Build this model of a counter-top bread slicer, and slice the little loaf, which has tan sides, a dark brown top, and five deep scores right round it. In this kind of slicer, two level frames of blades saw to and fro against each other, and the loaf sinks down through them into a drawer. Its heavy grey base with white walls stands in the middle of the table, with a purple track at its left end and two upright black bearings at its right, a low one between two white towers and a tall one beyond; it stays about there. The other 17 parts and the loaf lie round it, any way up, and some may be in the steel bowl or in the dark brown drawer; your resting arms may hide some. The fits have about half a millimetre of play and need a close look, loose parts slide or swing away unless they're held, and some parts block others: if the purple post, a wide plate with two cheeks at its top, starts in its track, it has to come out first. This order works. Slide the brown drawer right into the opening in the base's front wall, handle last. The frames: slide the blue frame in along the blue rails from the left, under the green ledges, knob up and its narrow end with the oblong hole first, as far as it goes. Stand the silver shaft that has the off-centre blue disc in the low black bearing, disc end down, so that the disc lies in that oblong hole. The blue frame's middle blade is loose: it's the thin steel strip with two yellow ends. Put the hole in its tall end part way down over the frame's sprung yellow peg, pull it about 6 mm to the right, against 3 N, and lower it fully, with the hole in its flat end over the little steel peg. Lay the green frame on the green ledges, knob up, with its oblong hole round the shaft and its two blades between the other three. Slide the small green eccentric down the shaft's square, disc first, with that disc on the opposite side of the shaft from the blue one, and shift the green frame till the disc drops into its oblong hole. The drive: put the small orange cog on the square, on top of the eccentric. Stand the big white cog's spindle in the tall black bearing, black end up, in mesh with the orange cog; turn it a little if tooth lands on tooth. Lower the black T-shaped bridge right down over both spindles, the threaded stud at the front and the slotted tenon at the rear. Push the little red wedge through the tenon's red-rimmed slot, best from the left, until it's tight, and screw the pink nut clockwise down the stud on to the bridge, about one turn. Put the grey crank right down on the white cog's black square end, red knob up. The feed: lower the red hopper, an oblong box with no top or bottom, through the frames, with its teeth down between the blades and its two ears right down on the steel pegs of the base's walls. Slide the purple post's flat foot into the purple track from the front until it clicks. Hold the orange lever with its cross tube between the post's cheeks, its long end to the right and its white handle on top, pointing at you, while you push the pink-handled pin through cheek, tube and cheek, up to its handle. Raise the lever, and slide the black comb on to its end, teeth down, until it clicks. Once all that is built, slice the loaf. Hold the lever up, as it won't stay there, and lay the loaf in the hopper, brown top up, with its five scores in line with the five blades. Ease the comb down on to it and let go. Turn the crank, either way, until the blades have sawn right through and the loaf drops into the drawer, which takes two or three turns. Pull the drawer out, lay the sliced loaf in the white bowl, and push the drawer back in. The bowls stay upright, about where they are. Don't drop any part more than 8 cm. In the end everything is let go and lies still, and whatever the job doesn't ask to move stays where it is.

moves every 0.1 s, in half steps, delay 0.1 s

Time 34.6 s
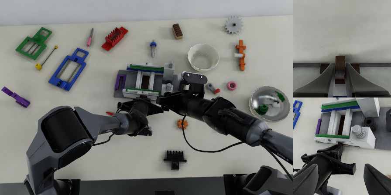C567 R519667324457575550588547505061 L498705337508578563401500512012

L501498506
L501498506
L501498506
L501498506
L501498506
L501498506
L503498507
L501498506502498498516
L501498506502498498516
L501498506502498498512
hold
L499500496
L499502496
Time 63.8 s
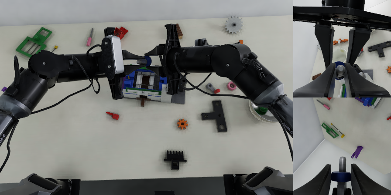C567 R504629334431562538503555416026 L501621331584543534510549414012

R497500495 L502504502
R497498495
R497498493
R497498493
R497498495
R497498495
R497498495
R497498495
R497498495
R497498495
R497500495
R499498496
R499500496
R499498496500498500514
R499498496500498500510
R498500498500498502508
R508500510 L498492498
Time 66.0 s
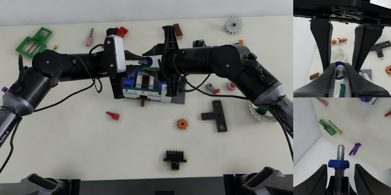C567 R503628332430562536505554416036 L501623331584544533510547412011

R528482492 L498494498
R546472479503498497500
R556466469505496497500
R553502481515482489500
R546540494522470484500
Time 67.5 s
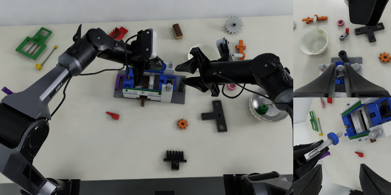C567 R529649335427561531550578463052 L515653347573567510495521402011

R531574507536460494506 L550642535466508523490
R533572507538460494500 L540628523471506518490
R534572505540462496500 L521584507483504513490
R534572503542462497500 L511544498490502508490
R532572503542464497500 L504518493495502503490
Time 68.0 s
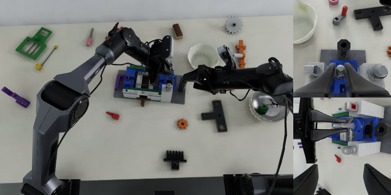C567 R537664338423558527560580498060 L523678355565576495491502400011

R532570503543464499500 L502508492
R518546500531474501500 L502510492
R505522497516486503500 L502510492
R495504495505494505500 L502510492
R493500494501496506500 L501508494
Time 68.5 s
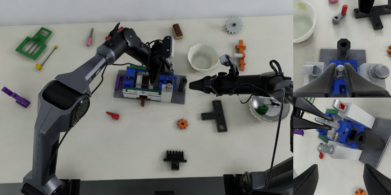C567 R542675339420555526560576526060 L523678354564576495491501400011

R493500494499496506500 L501506496
R493500494 L500504498
R495500495
R497500497
hold
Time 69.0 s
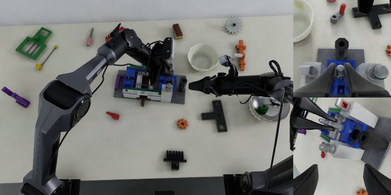C567 R541675339419553524558577527060 L523679354564577493490500401011

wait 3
L500504498500502498490
L501510496502504498490
L501516494503504497490
L499520494503504497490
L499514496
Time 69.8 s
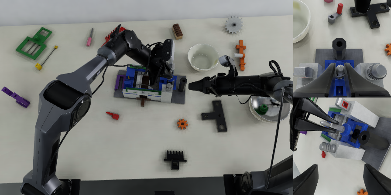C567 R541675339419553524558577527060 L523680352564576492487500401011

L500506502
L499504504
L499502504
L499502504
L499502504
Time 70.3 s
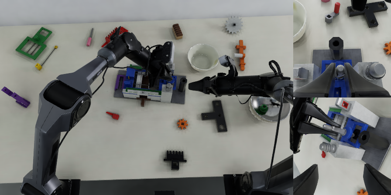C567 R541675339419553524558577526060 L523681352565575491486501401011

hold
hold
hold
hold
hold
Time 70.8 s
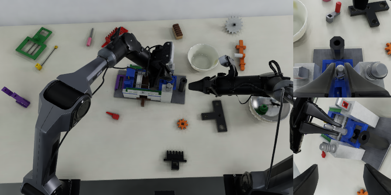C567 R541675339419553524558577526060 L523682352565575492486501401011

L499498504502498498490
L499498506
L499498506
L499494504
L500496502
L500494502
L500496502
L500496502
L502496500
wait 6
L500496502
L497494503502500498490
L497494503
L500496502
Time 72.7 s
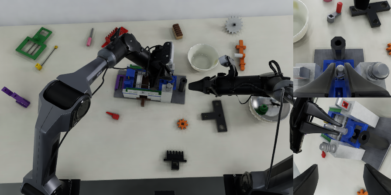C567 R541675339419553524558577526060 L524682352566575493487502401011

L500506500
L498516500
L498522500
L498528500
L498532500
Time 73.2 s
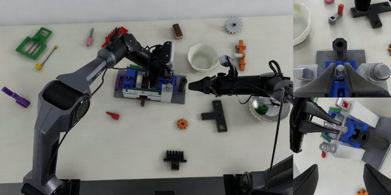C567 R541675339419553524558577526060 L524681353567574494487504401011

L497536497
L497536495
L497538495
L497540497
L497540495
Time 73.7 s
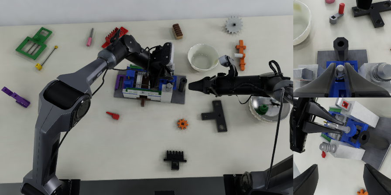C567 R541675339419553524558577526060 L524683353567574495487506401011

L495538495495500503490
L493538494495500505490
L493538494493500505490
L492538492493500505490
L492538492492500507490
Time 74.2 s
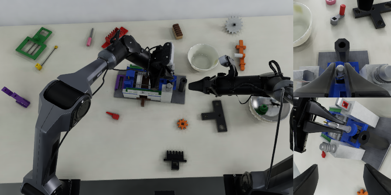C567 R541675339419553524558577526060 L525683354568573496487506401011

L493536494495500505490
L493534494495500505490
L493532494495500505490
L493530494495500505490
L493530492497500505490
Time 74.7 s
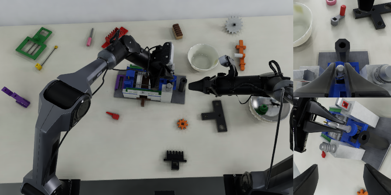C567 R541675339419553524558577526060 L525683354569573496487506401011

L493530492497500505490
L493530494497500505490
L491530496496502507490
L491530496496502507490
L493530494496502507490
L493530494497502505490
L493530494497502505490
L493530494496502507490
L495520497497502505490
L495508497499500504490
L496498499500500502490
L498488500500500500490
L498490500
L498492498
L500492500
L500492500
L500492500
L500492500
L500492500
L500492502
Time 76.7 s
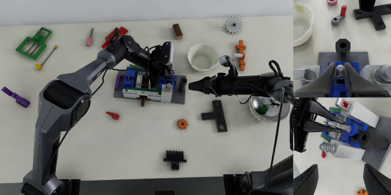C567 R541675339419553524558577526060 L525683354569572496489505401011

L500494502
L500494500
L500494500
L500494500
L500494500
L500494500
L500496500
L500496500
L500496500
L500496500
L500496500
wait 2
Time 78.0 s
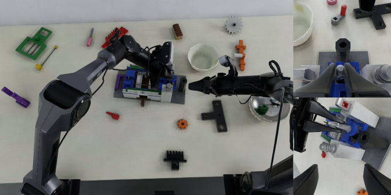C567 R541675339419553524558577526060 L525683354569573496488505401011

hold
L495494495494512507490
L490492492489522512490
L489494494490518510490
L493500496490508506490
L498508500493500503490
L503514503
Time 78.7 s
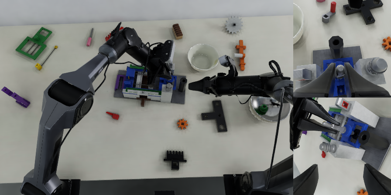C567 R541675339419553524558577526060 L523681353563576486478501403011

L503516503
L503516503
L505516503
L505518503
L505522503
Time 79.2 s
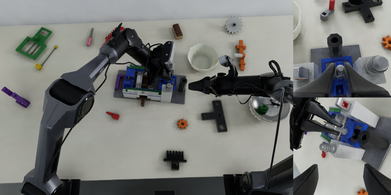C567 R541675339419553524558577526060 L523683352563576485477499403011

L505524503
L503528503
L503532503
L503536503
L502538500
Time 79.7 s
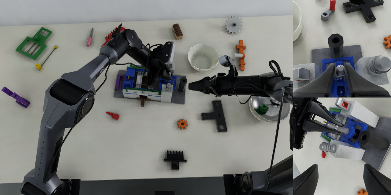C567 R541675339419553524558577526060 L523684353563576486478500403011

L500530500
L500522500
L500516500
L500516500
L500516500
L500514500
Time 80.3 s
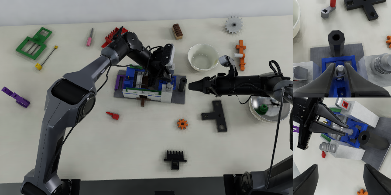C567 R541675339419553524558577526060 L523687353563576486478500402011

L500508500
hold
hold
L500498500500500500516
L500494500500500500516
L500494500500500500512
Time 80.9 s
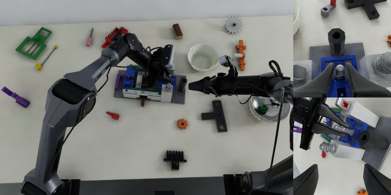C567 R541675339419553524558577526060 L523688353563576486479499402020

L502492500
L489476504
L476462505
L444456514495484505500
L417450523492468510500
L391462531484444517500
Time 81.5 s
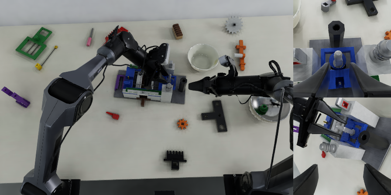C567 R541675339419553524558577526060 L518687354562577486483495402026

L375476536478426524500
L366488542478414526500
L361492545480410526500
L359492545483408523510
L360492543485408523510
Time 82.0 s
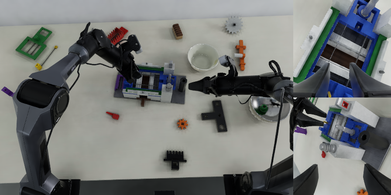C567 R541675339419553524558577526060 L490686359551586500536479409028

L358492542487406522505
L356492542489406520500
L354492542492404519500
L354492542494404519500
L354492542496404518500
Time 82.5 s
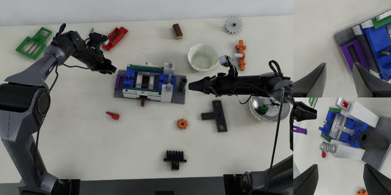C567 R541675339419553524558577526060 L460689365530594515587480455035

L352490541498404518500
L350490539500404516500
L348490538502404517500
L347492542506402518500
L347496542508402518500
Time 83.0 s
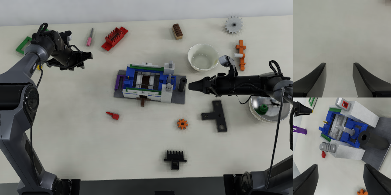C567 R541675339419553524558577526060 L430691369504598520597492521035

L348496538511404517500
L349496536511404517500
L350496530513404517500
L350494529514404519500
L399490521511436515500
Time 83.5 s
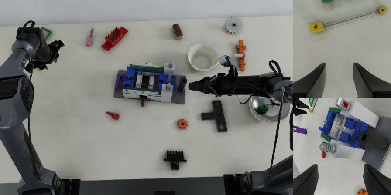C567 R541675339419553524558577526060 L400694374478596517563501578035

L448486515508466510500
L483482511505490505500
L495480511505498503500
L499480512505500503500
L499480512505500503500
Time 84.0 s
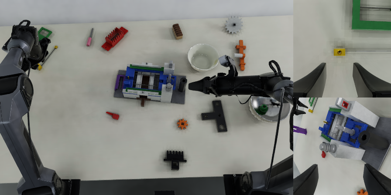C567 R541675339419553524558577526060 L391695375471595513544501590035

L500482510
L500486508
L501490504
L500494502
L500496502
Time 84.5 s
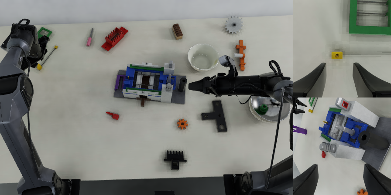C567 R541675339419553524558577526060 L390693376470594515544500590035

L500496500
L500496500
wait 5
L492518500
L484532499498498498500
L484536499
L484544500
L485546503
L487542503
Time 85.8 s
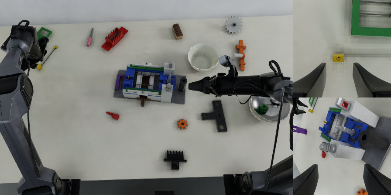C567 R541675339419553524558577526060 L389696376470594514543500590035

L487538505
L487534505
L489528504
L489526504
L489526504
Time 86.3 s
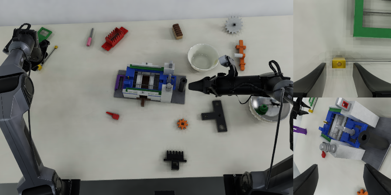C567 R541675339419553524558577526060 L388701376470594514543501590035

L489528504
L491524502
L491520502
L493516503
L491514502
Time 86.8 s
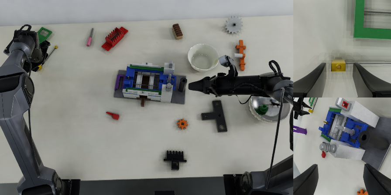C567 R541675339419553524558577526060 L387702377470594514543500590035

L492514500
L492514500
L494514499
L498508500
hold
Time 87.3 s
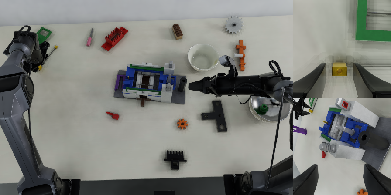C567 R541675339418553524558577526060 L386704377470594514543500590035

hold
hold
L500500500500500500465
L500500500500500500465
L500500500500500500480
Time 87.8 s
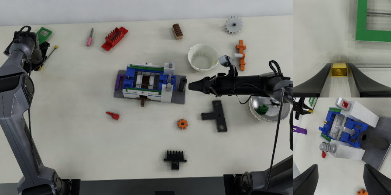C567 R541675339418553524558577526060 L386704377470594514543500590019

L500500500500500500484
L500500500500500500484
L500500500500500500484
L500492500
L500486500
L500466498
L500448498
L500452498
L500462498
